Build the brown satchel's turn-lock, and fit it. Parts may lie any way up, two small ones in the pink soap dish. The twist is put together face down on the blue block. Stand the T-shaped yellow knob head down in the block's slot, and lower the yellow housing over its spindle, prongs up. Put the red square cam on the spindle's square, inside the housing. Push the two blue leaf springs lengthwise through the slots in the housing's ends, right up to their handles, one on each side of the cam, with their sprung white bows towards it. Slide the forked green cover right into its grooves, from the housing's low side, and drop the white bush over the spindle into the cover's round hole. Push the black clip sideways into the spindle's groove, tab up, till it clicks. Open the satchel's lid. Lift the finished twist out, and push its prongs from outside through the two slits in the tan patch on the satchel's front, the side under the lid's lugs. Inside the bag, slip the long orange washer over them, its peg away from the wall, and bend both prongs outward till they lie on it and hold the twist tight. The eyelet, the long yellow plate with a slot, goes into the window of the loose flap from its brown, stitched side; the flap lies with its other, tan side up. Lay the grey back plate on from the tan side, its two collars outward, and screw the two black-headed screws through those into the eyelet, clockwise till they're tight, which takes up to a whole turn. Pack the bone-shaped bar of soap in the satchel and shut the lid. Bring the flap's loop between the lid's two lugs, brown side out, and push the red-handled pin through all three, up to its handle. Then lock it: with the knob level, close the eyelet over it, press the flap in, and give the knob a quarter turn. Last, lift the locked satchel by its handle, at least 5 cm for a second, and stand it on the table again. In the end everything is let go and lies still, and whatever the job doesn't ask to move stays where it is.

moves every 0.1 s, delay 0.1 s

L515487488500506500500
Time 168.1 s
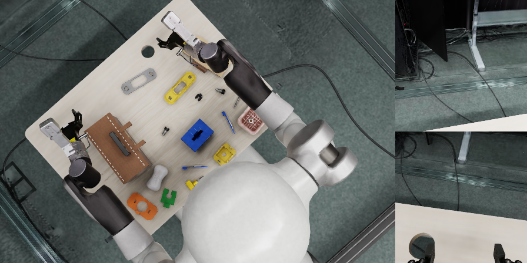C586 R477825360439560552564499577070e576785272 L393820285455558568583498556069e472782176

L530475476499511501500
L535471467498513502500
L537471467498513502500
L532478470498512502500
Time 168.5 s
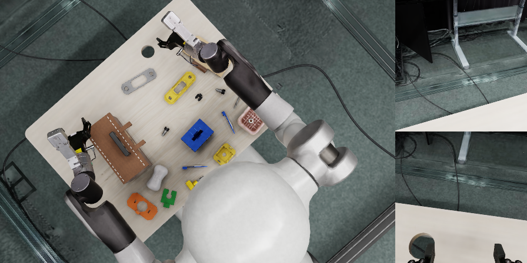C586 R477825360439560552564499577070e576785272 L405810276465558574590499543069e473781164

L528484475498511501500
L526487476498511501500
L515492485499507501500
L516495484499507501500
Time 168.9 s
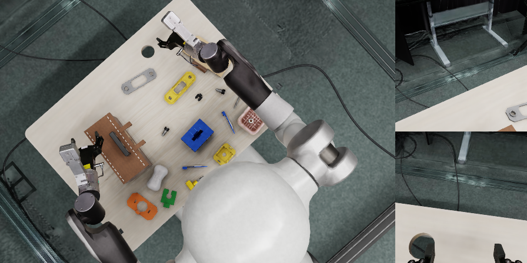C586 R477825360439560552564499577070e576785272 L417803267476559577596502528069e472776149

L524493481499510500500
L528493476498512501500
L516496485498507501500
L518499485498508501500
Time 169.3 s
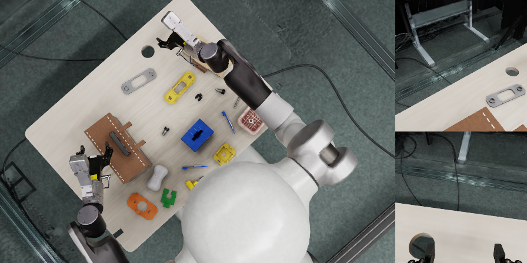C586 R477825360439560552564499577070e576785272 L426801261486560579599502516069e472770139

L525499481499512500500
L527500477498513501500
L527503477497512501500
L530504477497513501500
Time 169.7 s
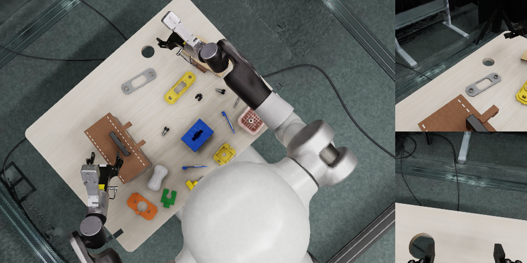C586 R477825360439560552564499577070e576785272 L436800254498561579600503500069e471763130

L526505479498513501500
L526505479498513501500
L528505477497513501500
L526505479497512500500
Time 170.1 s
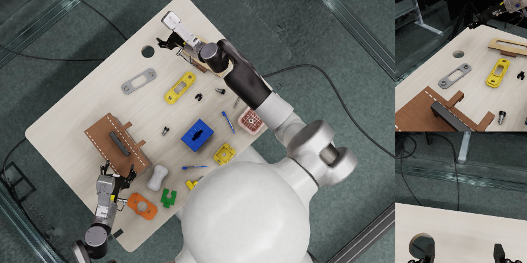C586 R477825360439560552564499577070e576785272 L447801246512563577598504481069e471755123

L526506479498513500500
L528506478498514501500
L526505479497512501500
L526507480497512501500
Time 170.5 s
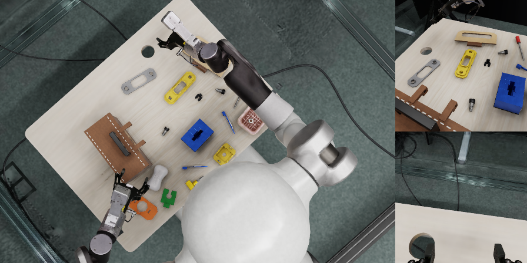C586 R477825360439560552564499577070e576785272 L458803237525565572593504463069e470747118

L528510479497514501500
L526510481497512501500
L525514482496512502500
L526519482495513502500
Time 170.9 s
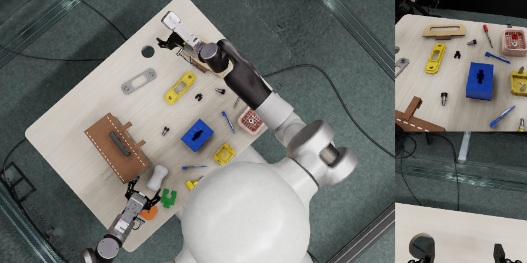C586 R477825360439560552564499577070e576785272 L468807230536568564585505447069e469742115

L525519483496512502500
L520524486495510503500
L518529488494509503500
L516532490494509504500
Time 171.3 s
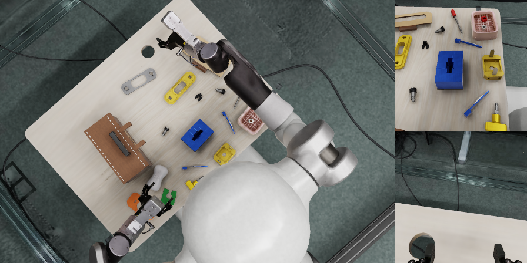C586 R477825360439560552564499577070e576785272 L478816224543574552575503434069e465740116

L509519495497506503500
L506520498497505503500
L506529497495505504500
L509532497494505504500
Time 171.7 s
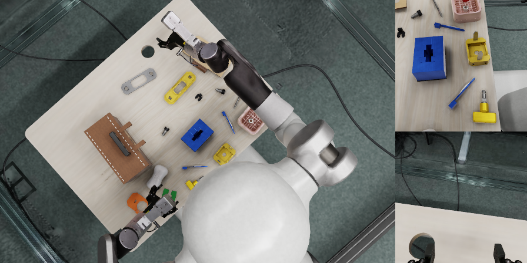C586 R477825360439560552564499577070e576785272 L482826221543579543569503427069e461744119

L506521500497503503500
L505517500498503502500
L504518499497503502500
L505516499497502502500
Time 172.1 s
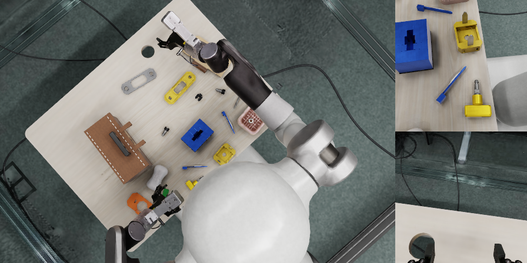C586 R477825360439560552564499577070e576785272 L485836220542583536564501423069e461749123

L503513500498502502500
L503511500
L502509501499501501500
L502507500
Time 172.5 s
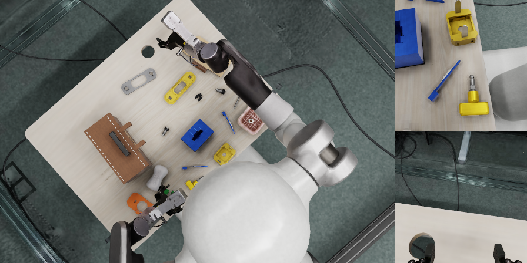C586 R477825360439560552564499577070e576785272 L486841219541585533562500422069e462753125

L502507500499501501500
L502508500499502501500
L502507501499501501500
L501504501
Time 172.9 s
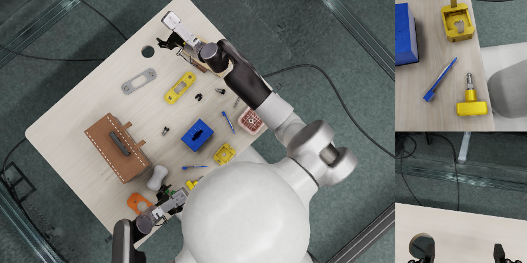C586 R477825360439560552564499577070e576785272 L487844219540586531561500421069e462755126

hold
hold
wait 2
L510503505
L521507510500499499500
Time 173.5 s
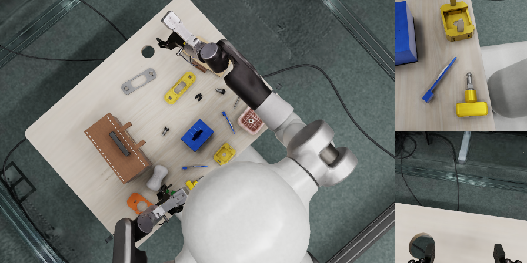C586 R477825360439560552564499577070e576785272 L487845219539587530561500421069e463756127

L526507512
L521506511500498498500
L515505508
L511506506
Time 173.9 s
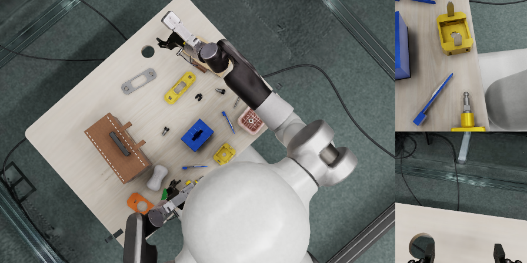C586 R477825360439560552564499577070e576785272 L496847223540586531562499422069e467761129

L508507505
L506507504
L504505503
L503505503
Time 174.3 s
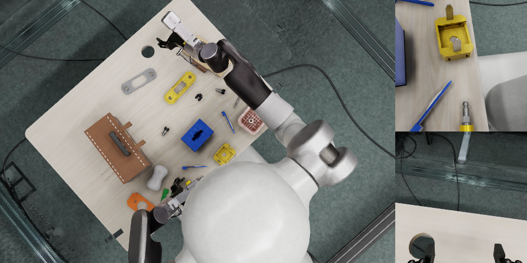C586 R477825360439560552564499577070e576785272 L499850225540586531562499422069e469763131

L503505503
L503506503
L504506503
L502504502
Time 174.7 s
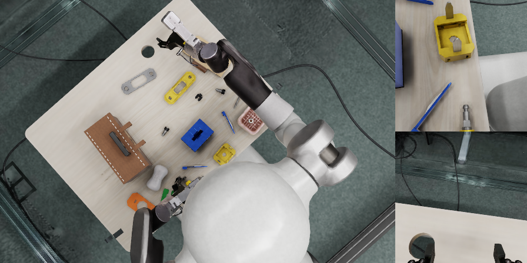C586 R477825360439560552564499577070e576785272 L500853226540586531563499422069e470765132

L501501501501500500460
L500500500501500500460
L501500499500500500460
L500500499500500500460
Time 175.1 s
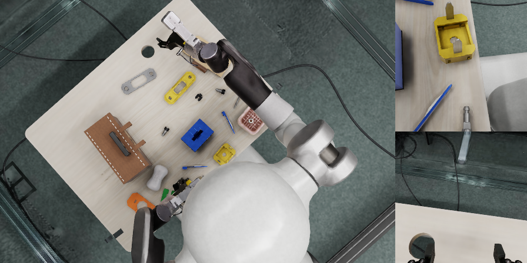C586 R477825360439560552564499577070e576785272 L500853226540586532563499422048e470765133

L500500499500500500460
L500500499500500500460
hold
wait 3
R503492486497493497460 L500489500
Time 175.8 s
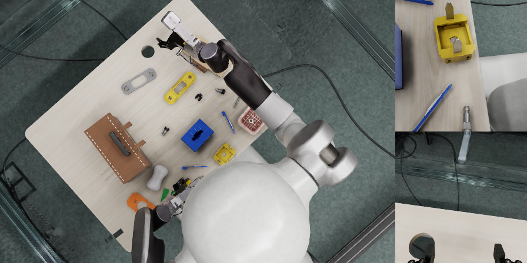C586 R477825360439560552564499577070e577784273 L500853226540586532563499422048e470765132

R507483471494486494460 L500478500
R509476468494483493467 L497473513506497499490
R510478467494483493486 L495473525513494498490
R509478469494483493495 L493478530516492498490
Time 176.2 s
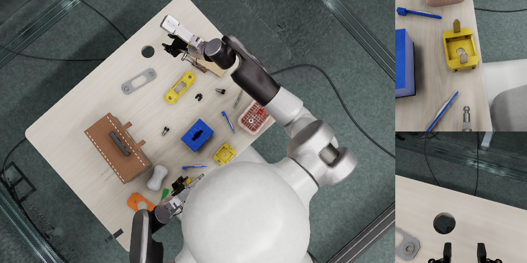C586 R479820349436569534548502588029e583782278 L499845230540584538565504424048e470763130

R508478471495484493500 L494482529515492498490
R505484483498490496500 L496489520510495499490
R505485482497490496500 L496489521511495499490
R507484473494486494500 L495486528514493498490
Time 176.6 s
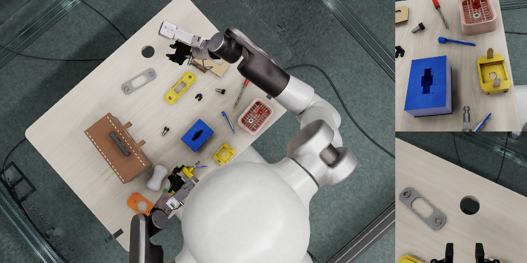C586 R482813338437576516531506595026e590777287 L497838240537574557572517432048e473762128

R505484483497489496500 L497490521510494498490
R506484483497490496500 L496489521510494498490
R507483473494486494500 L494485527514493498490
R505484482497489495500 L495489521511495499490
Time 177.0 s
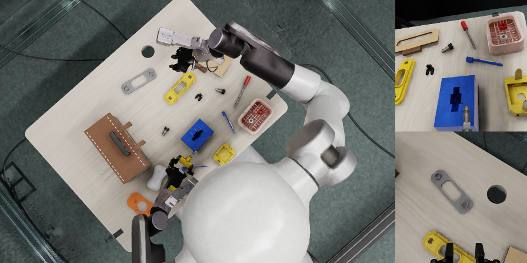C586 R485807326441580497514514598026e594770296 L494833250532562572577526443048e477764129

R509485489500490494500 L496490521511494499490
R508483477496487494500 L494486528514493498490
R507485486498490496500 L496489522510495498490
R506484485498490496500 L495488523511494499490
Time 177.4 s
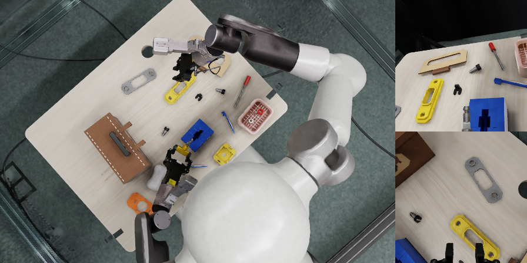C586 R487801318448584483499519598026e597755310 L492828259527548584582534454048e481767131

R507482474495486494500 L494484529515493499490
R505484484497489496500 L497489522511495498490
R505483487498490496500 L495489523511495498490
R507482476495487494500 L494485528514493498490
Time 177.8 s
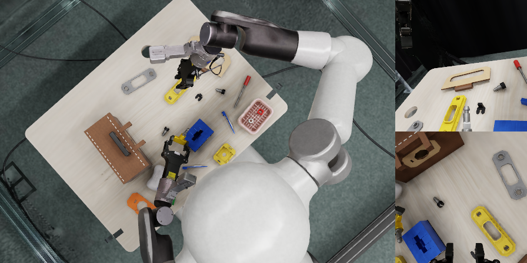C586 R490796309458586470484526595026e595744317 L490823268520533592586539467048e485770135

R504484483497490496500 L496487523511494499490
R500491498500497499500 L496487524511495499490
R500498501 L494484530515493498490
R501500501 L495488523511495498490
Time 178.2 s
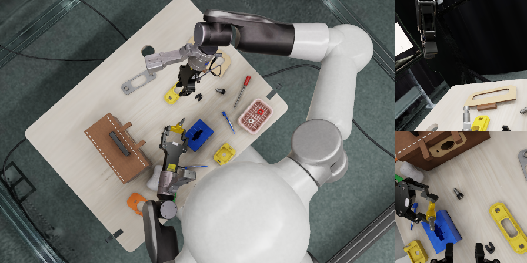C586 R492791303465586463476530592026e593737321 L487818277512516598589543482048e489775141

Re501489503 L497489521510496499490
Re501488504 L495487522511495499490
R500499504 L496487524511495498490
R499499502 L498492515507497499490
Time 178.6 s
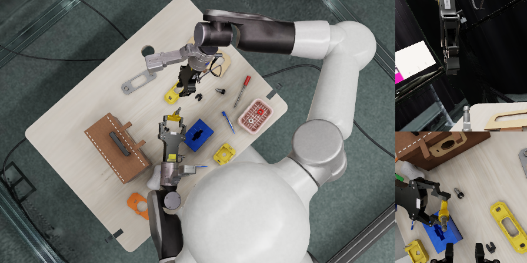C586 R492791303465586463476530592026e593735322 L485813286505500600590543496048e492779149

L499493512505497500490
L498493512506497500490
Re500489503 L498492513506498499490
Re500487503 L498494511505498499490
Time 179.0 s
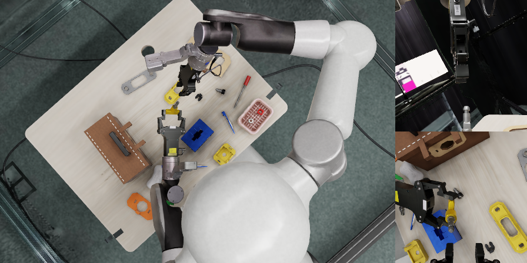C586 R492791302465586462476531592026e593734322 L484811290501492600591542503048e494781155

R501499504 L499494509504498499490
R500499502 L500495508504498500490
L499494508504499500490
Re500491502 L499495509504499499490e494503510
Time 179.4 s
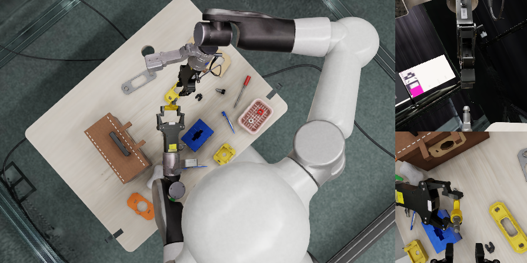C586 R492791303465586463476530592026e593731323 L483809293498487599591542508048e494782159

Re500489502 L499495507503499499490e492502507
R501499503 L501497504
R500499502
hold
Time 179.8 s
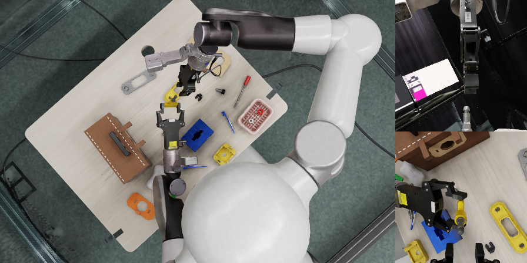C586 R492791303465586463476530592026e593729323 L483808295497484599591541510048e493783161

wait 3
R495507495
R490512491498501500500
R490513488497501500500
R493511491
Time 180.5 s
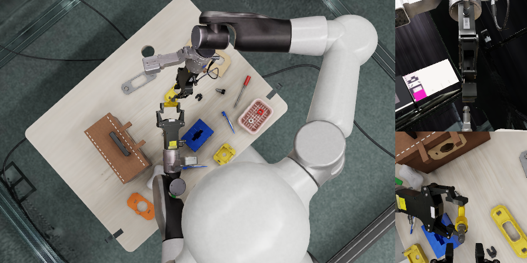C586 R489794301465586462477531592026e591730323 L483808295497483599591541510048e493783161

R495510492e494497502
R495509494e495494503
R497506499
R497504498
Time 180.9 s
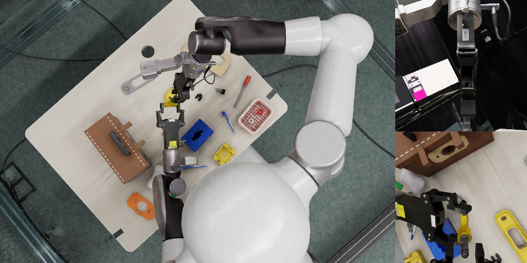C586 R487798298465585462477532592026e589730324 L483808295497483599591541510048e493783161

R497506497
R497507496
R498508496e496494502
R499505497e497491503
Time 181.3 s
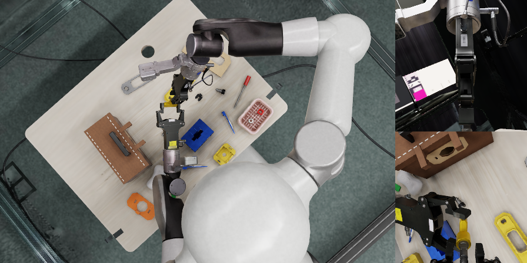C586 R486800297464585462477532592026e587731324 L483808295497483599591541510048e493783161

R500501501500501500474
R499499501500501500474
R500501500500500500485
R500501499500500500492
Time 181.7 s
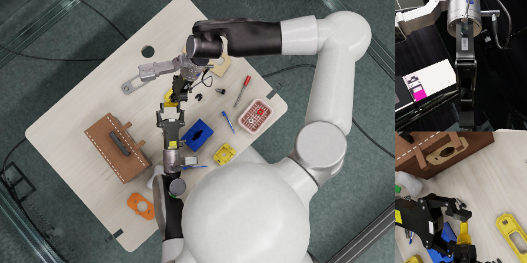C586 R486801297464585462478532592009e587729324 L483808295497483599591541510048e492783161

R500500500500500500492
R500500500500500500492
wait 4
L500500500500500500514
L500500500500500500514
L500500500500500500512
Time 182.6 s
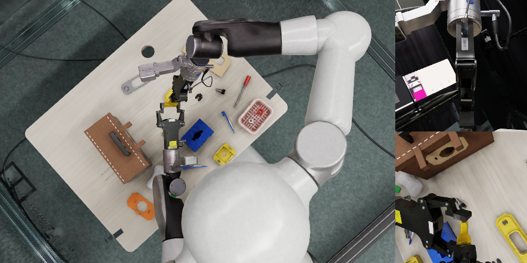C586 R486801297464585462478532592009e587729324 L483808295497483599591541510053e492783161

hold
hold
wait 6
L501502487
L501505473
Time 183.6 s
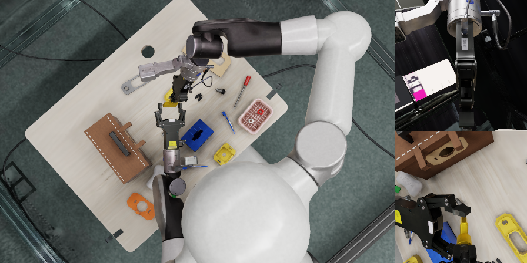C586 R486801297464585462478532592009e587729324 L483808295497483599591541510060e492782160

R505508493504495498492 L498509464498500503500
R510515487507491496492 L494509463497499506500
R510515483507490496492e490492503 L493507467497499507500
R509514485507490497492e489490504 L493507468496499507500
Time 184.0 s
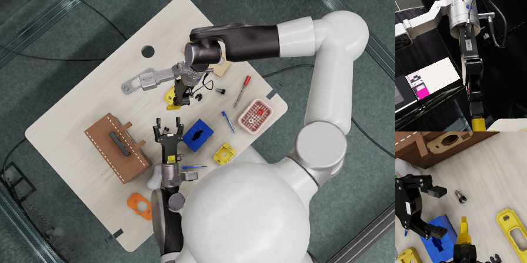C586 R488805294470589465472527592009e585729325 L481810282497485599588546510060e492779150

R509514486509489497492 L490506466495499509500
R509514486508489497492 L490508466495499509500
R510515485508489497492 L490508466495499509500
R511516485508490497492 L490508465495499509500
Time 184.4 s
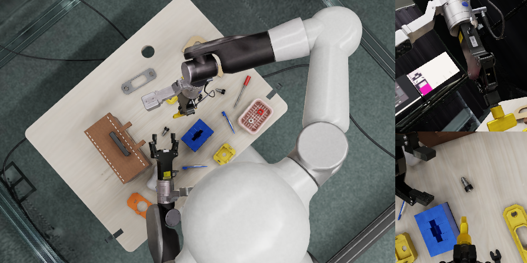C586 R492811289479593471460519590009e580727326 L477812269497490599582557508060e490774140

R510515484508490497492e483494502 L490508466495499509500
R511516484508489496492e479492502 L490509467495499510500
R510515485509488496492 L489509466495498511500
R509514486508490497492 L489509468495498510500
